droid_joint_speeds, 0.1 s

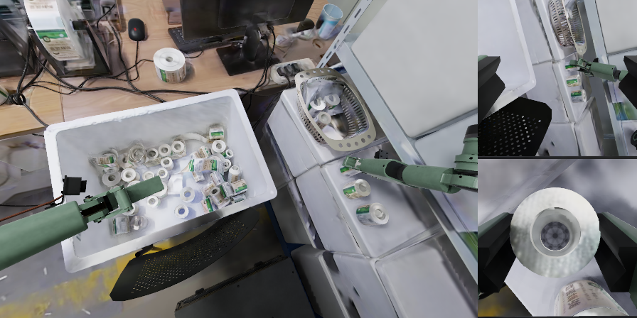R joints 50 91 -89 -111 138 15 96, 452 -433 329, 33 -27 -90, -64 -77 0, 47. L joints 11 35 -28 -102 -122 35 -40, 532 139 521, 21 -92 -34, -27 -39 88, 74. Camera 424 89 880, 27 -28 -92, -35 -92 17

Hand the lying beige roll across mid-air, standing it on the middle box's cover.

[-0.03, 0.02, -0.03, -0.01, -0.02, -0.06, 0.03, 0.54, 0.00, 0.00, 0.00, 0.00, 0.00, 0.00, 0.00, 0.00]
